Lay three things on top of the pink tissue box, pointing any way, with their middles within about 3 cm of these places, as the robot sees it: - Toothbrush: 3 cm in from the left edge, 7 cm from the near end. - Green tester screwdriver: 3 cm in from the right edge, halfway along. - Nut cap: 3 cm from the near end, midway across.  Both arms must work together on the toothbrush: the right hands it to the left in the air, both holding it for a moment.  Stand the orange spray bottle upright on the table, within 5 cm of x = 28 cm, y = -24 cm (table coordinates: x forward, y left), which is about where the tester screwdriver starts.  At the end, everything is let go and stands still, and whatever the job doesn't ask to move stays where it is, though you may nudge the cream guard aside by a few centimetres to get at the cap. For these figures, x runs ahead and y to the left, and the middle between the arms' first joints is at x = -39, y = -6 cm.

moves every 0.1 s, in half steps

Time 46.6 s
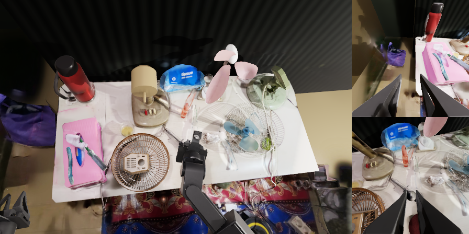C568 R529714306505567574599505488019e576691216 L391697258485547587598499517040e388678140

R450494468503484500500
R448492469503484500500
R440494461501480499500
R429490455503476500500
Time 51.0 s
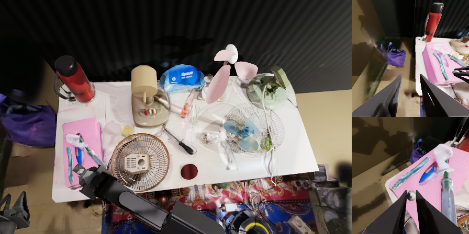C568 R432716275427559535550511586019e539679230 L391697258485547587598499517040e388678140

R500502497
R500502497
R500502497501500499521
R499502499501500499521
R500502497501498499514
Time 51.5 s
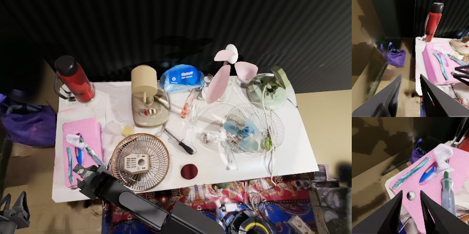C568 R432716275427559535550511586038e539679230 L391697258485547587598499517040e388678140

hold
hold
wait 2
R494484506507502510500
R491466514512504521500
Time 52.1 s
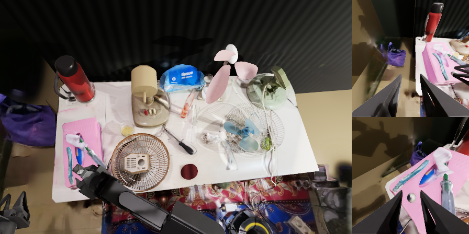C568 R431714276424554537550511586038e540679230 L391697258485547587598499517040e388678140

R513462510512506519500
R535458508511510514500
R562468501507514510500
R578482497503514506500
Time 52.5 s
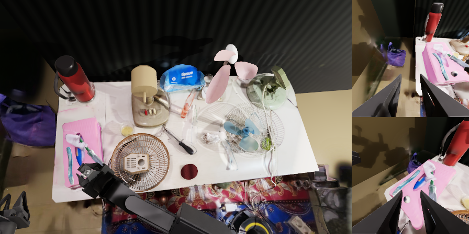C568 R437705278423544546555509583038e546682229 L391697258485547587598499517040e388678140

R569480491503510506500
R568480498504512504500
R571482501504512504500e561516486
R578490503501514504500e565516481
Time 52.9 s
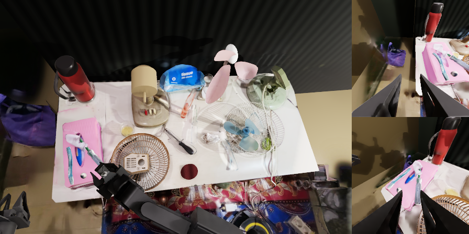C568 R450701279426541554562508578038e557686226 L391697258485547587598499517040e388678140

R583500511503514503507
R578506511501512504507
R577508517501514501500
R554506512500510500500
